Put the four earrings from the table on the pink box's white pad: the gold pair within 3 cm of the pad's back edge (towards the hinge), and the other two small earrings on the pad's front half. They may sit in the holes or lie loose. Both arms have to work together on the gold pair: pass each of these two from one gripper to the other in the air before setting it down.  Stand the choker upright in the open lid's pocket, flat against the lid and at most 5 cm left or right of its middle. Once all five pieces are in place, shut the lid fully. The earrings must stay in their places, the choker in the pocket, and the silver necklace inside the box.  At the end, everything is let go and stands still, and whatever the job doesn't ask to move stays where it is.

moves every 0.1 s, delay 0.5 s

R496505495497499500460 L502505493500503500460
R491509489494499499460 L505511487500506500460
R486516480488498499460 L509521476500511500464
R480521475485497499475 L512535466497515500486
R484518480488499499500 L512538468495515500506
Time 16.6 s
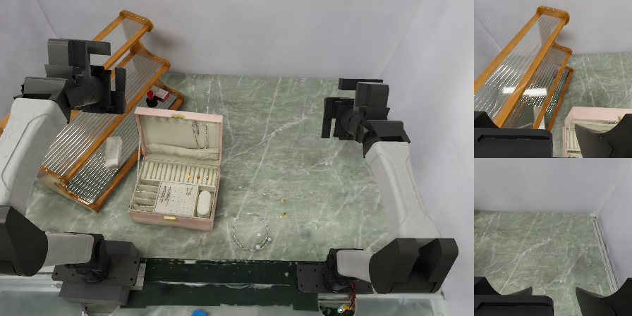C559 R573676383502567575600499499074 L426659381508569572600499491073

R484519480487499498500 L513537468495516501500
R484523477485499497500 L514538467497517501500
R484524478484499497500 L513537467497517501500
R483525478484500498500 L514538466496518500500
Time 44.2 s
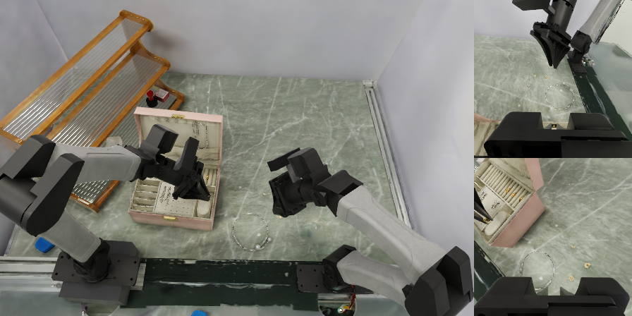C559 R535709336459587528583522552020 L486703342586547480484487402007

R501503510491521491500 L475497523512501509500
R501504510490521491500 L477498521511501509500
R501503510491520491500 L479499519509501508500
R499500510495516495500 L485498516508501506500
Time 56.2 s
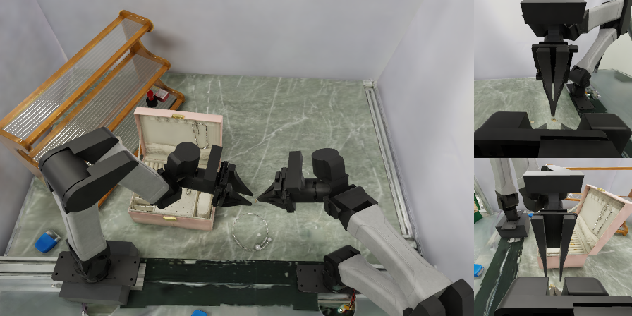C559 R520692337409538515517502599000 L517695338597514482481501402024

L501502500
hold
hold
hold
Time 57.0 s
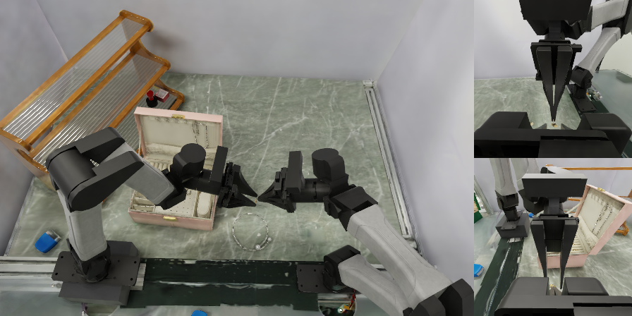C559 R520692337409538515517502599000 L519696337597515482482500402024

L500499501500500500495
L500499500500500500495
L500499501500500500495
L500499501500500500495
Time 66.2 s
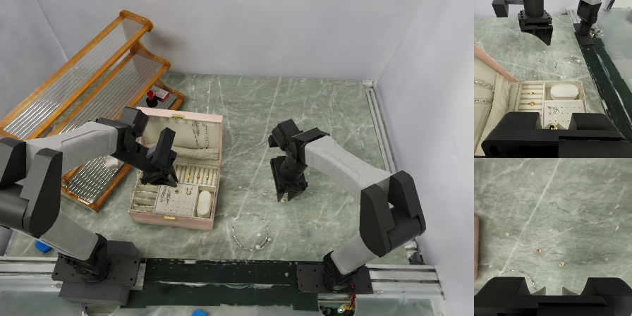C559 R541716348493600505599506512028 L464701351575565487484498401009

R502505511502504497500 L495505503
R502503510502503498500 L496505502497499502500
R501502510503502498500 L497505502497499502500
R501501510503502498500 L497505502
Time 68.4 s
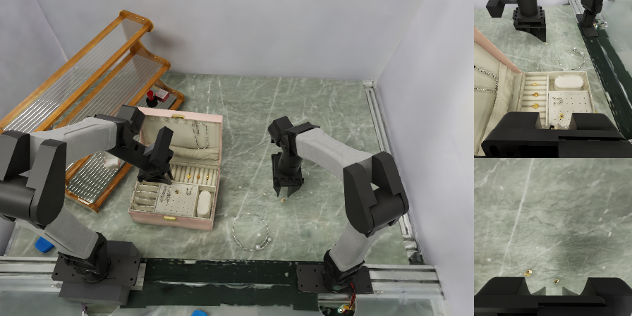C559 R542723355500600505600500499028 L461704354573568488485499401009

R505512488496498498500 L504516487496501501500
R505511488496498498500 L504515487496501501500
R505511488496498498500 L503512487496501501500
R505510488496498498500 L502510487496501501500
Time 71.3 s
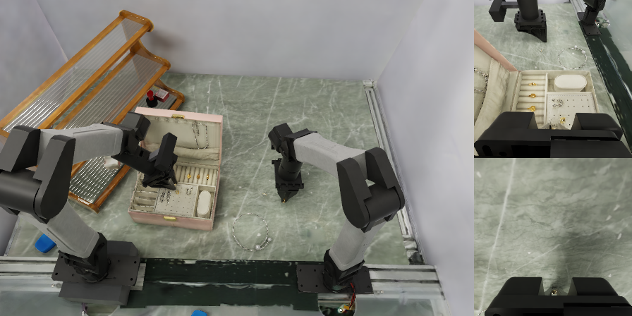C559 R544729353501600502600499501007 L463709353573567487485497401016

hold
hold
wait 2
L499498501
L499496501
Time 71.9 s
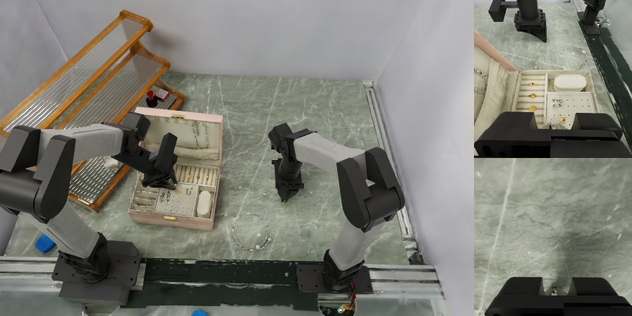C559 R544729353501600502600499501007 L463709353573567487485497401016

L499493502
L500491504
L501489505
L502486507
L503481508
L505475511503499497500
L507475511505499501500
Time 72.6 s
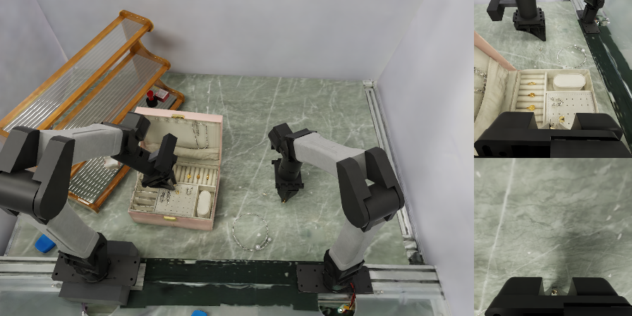C559 R544729353501600501600499501007 L462709352572568487485497401016

L509477510506499505500
L509483504505499511500
L508488500504497515500
L506491500504496518500
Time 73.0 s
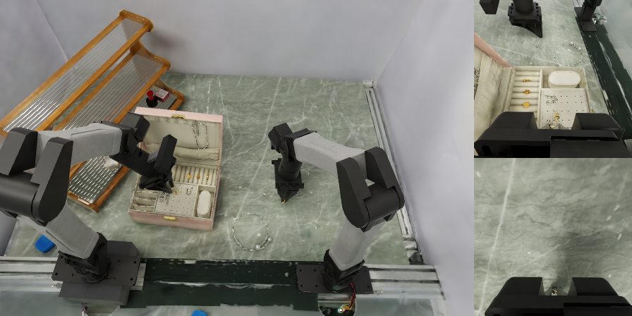C559 R544729353501600502600499501007 L461708350570570484485493401016

L505492500504494520500
L504492501504494520500
L504491501505493520500
L504492501505493520500
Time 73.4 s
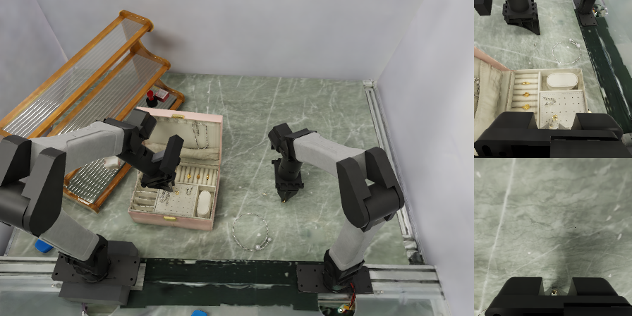C559 R543729353501600501600499501007 L462705348560579485482496402016

L505493501505493520500
L506497501504493518500
L506500501503493516500
L506503503503493510500
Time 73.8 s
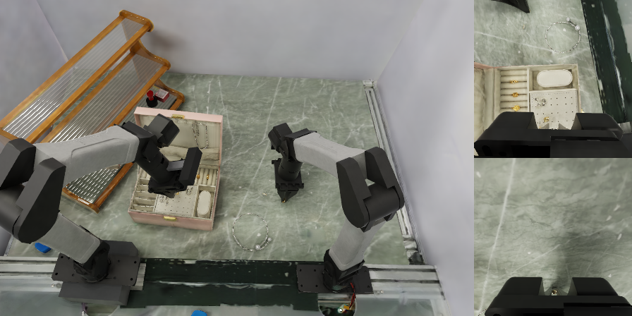C559 R543729353501600501600499501007 L462706344538592488482494402016

L507504506502494504500
L508504507501495500500
L510503506500496498500
L511505504500497497500
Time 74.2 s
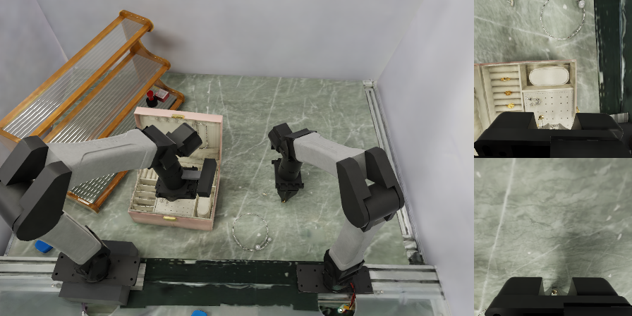C559 R543729353501600501600499501007 L462705342516598492484495401016

L512506503499497496500
L511507502498498496500
L508508500497498497500
L508507499497498497500
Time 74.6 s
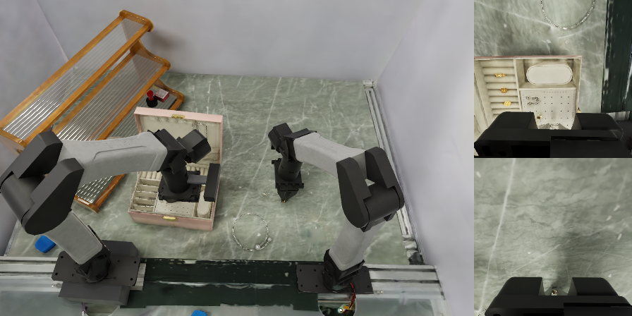C559 R543729353501600501600499501007 L461707342509600495487496401016

L507506498497498497500
L506505498497498497500
L506505497497498497500
L506505497497498497500
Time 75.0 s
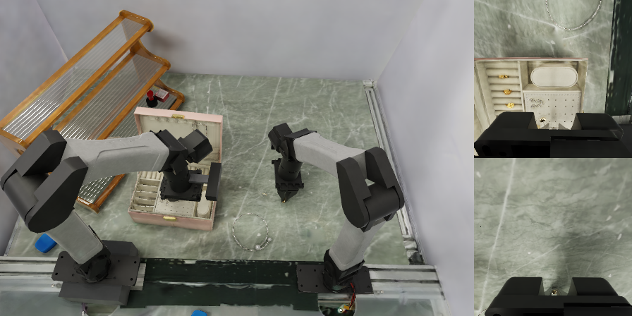C559 R543729353501600501600499501007 L462708344510600497488498401016

L506504497497498497500
L505503497497498498500
L504502497497499498500
L504501498
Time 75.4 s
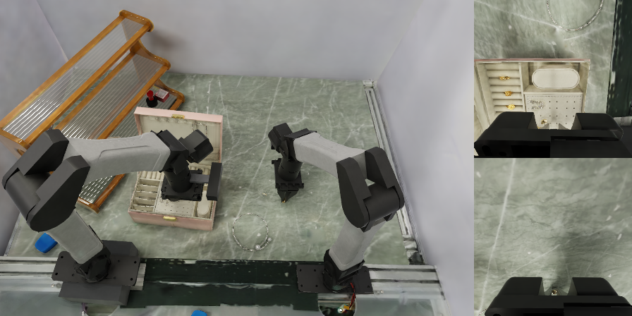C559 R543729353501600502600499501007 L462708344510599497488499401016

L503500500
L502499500
L502499500
L502499500
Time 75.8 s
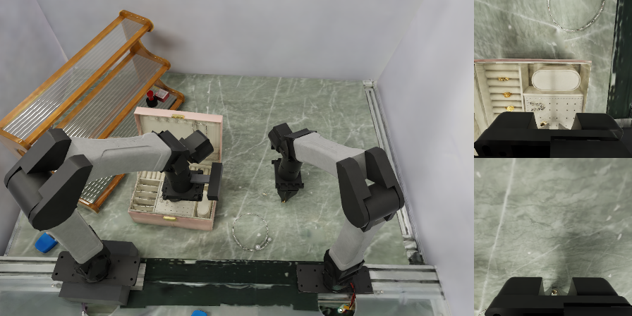C559 R543729353501600502600499501007 L463709344510599496489497401016

L502499501
L502499501
L502499501
L502499501
L502499501
L502499501
L502499501
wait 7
R500496500 L499499504
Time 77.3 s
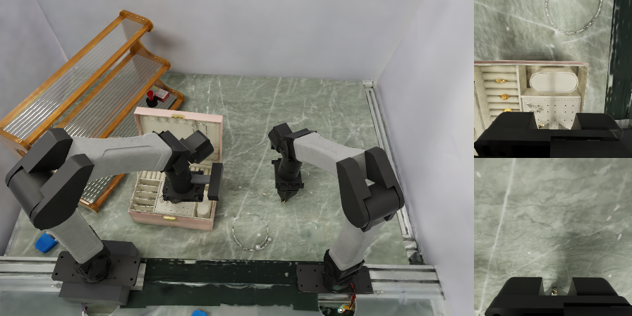C559 R543729353501600502600499501007 L463710343512599494489496401016

R500492500 L499499506
R500485500 L499499508
R501481499 L498500509
R501477500 L497500510
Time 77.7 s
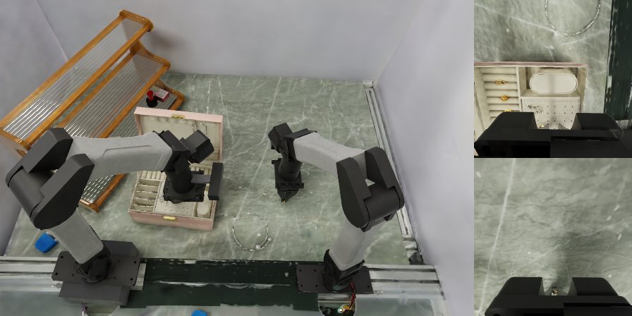C559 R543729353501600502600499501007 L464710343512599494489495401016

R500474500 L496500510
R498471501504499501500 L496499509
R496470501504499502500 L496499508
R493470499504499502500 L496499505
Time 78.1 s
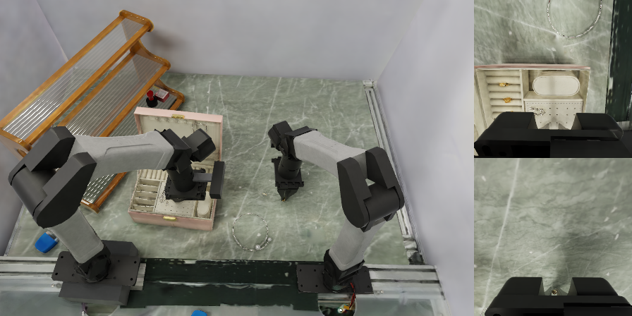C559 R543726353502600500600498501007 L465709344513599494489496401016

R488470497504498502500 L495500503
R481471494504496502500 L494496500
R476472493505496502500 L494493498
R473473492505495502500 L495483498
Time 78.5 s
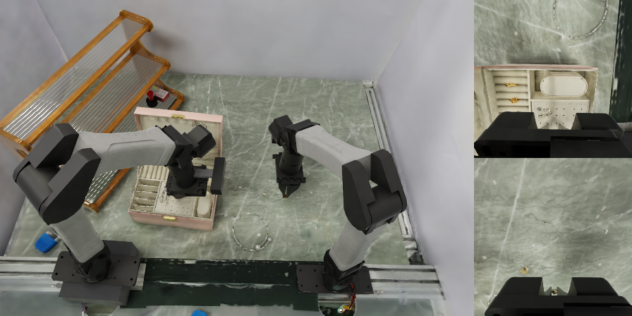C559 R543719353502600500600498501007 L465709347513599495489496401016

R472474491505496502500 L496475499
R472474491506496502500 L496468502503498499500
R473475491506496502500 L496463502505496497500
R474475491506496501500 L488467500507490495500
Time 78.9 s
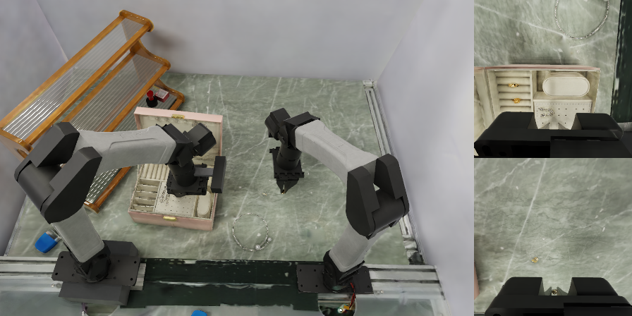C559 R538712353501600502600499505007 L465709347512599494489495401016

R475476491505496501500 L480473498508483494500
R475478491505496501500 L472479494507478494500
R475481491504496500500 L466486488505476495500
R473485490504496499500 L465490487504475495500
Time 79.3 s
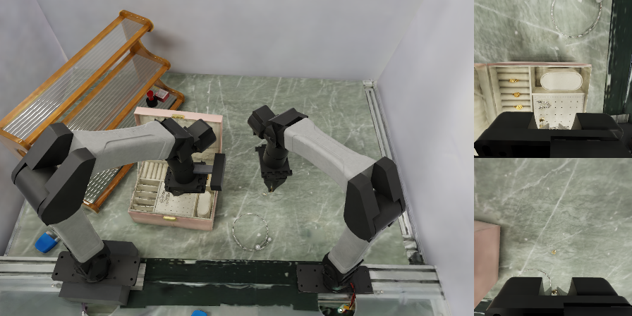C559 R528705350498600506599501513007 L464702346511599493489494401016

R472488490504496499500 L466491487504474495500
R472492490504496499500 L467491488505474495500
R472493490504496499500 L467492487504474495500
R471497490504495499500 L467493487504474495500
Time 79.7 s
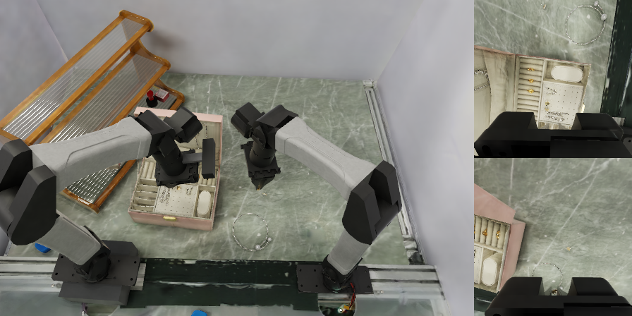C559 R518696347495599512598503519007 L459693346521598504507503400016

R470500490504495499500 L466494487504474495500
R471504490504495498500 L466495485503475495500
R470506491504495499500 L466495484503475495500
R470509491505495499500 L467496484502475495500
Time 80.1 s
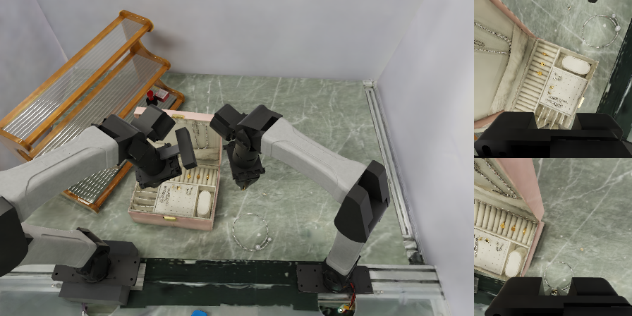C559 R507692345492598516596503526007 L451688344527595516532507406016

R470511492505495500500 L469496484502475495500
R470512492505495500500 L470497484502476494500
R471513492505495500500 L471498483502476494500
R470514492505495500500 L472498483502476493500
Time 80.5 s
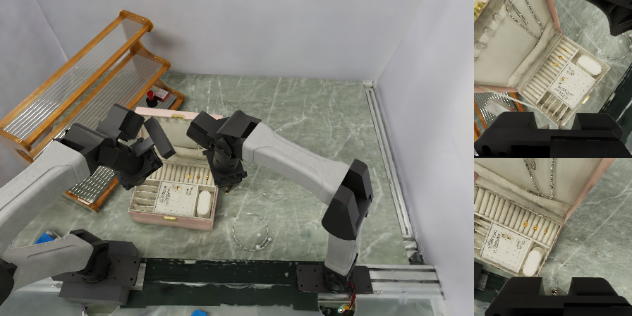C559 R497693341491598519594502534007 L442683343529591531556510418016

R471514491505495500500 L473499484501477493500
R481510494504497499500 L483503486500485495500
R483508495504497499500 L485503487500486495500
R483507497504497500500 L484502487500486494500
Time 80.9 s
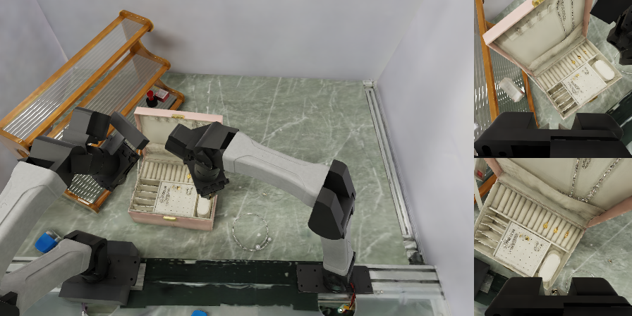C559 R486696339488597522591502541007 L432678341526586544577510436016

R484507497503497500500 L484502488500486495500
R487508496503498499500 L488500490501489496500
R490506497502498499500 L491499491501491497500
R491505497502498499500 L491499491501492497500
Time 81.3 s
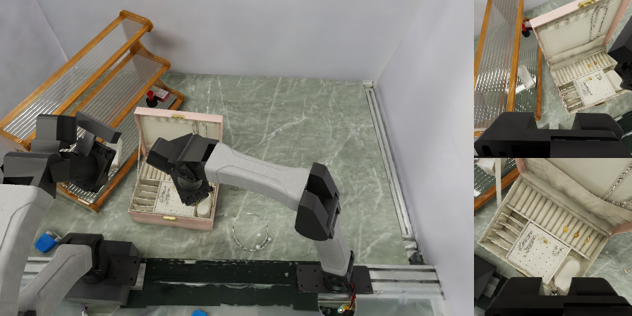C559 R478700336487596525589501546007 L425675338521582553589507454016

R492504498 L491498493502493498500
R494505498 L493497494502495499500
R494505497502498499500 L493496494502495499500
R494505497502498499500 L493496494502495499500
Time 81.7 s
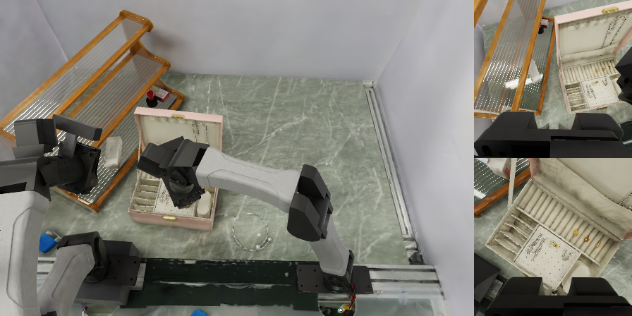C559 R473702335485595527588500548007 L420674336517580557595501469016

R494505497 L493495495503495499500
R496504498 L496496496502498500500
R498503499 L499497496
R498502499 L500498496
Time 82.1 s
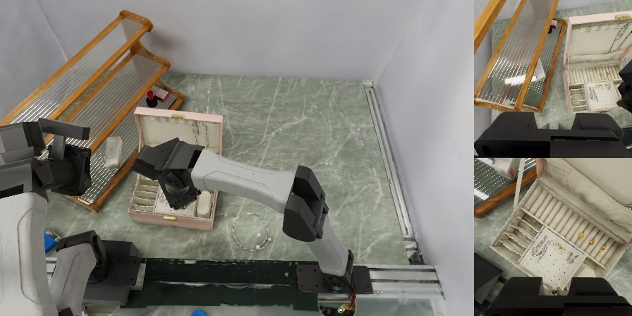C559 R471702335485595527587500549007 L417674335515579559597498477016

R498502499 L499499496
R499503499 L499499496
R500502499 L499500496
L498500497
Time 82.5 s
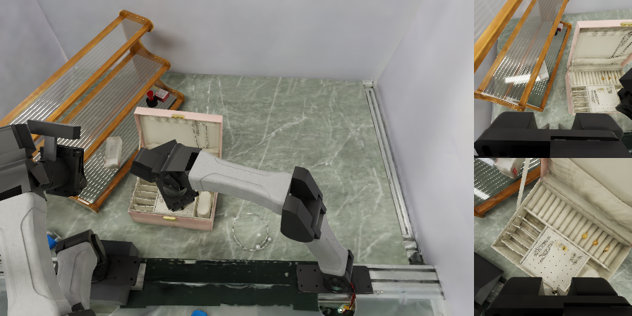C559 R470703335485595528587500550007 L416673335514577562598497481016

L498500497
L498501498
hold
hold
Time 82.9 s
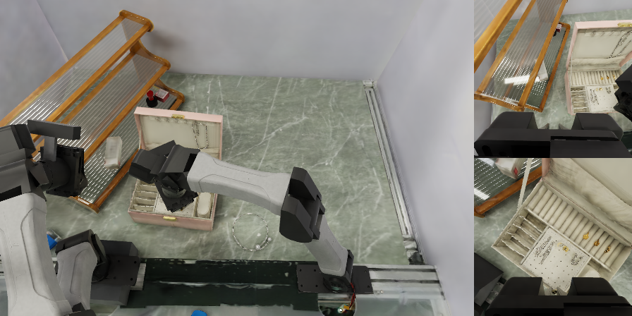C559 R469703334485595528587499550007 L416673335514577562598497481016

hold
R496504504
R493506507
R493506508
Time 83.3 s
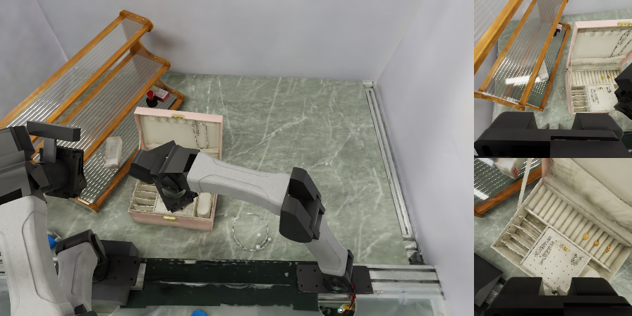C559 R469703334485595528587499550007 L416672334514577562598498481016

R495506508
R496504508
R496504509
R497503508
R498505508
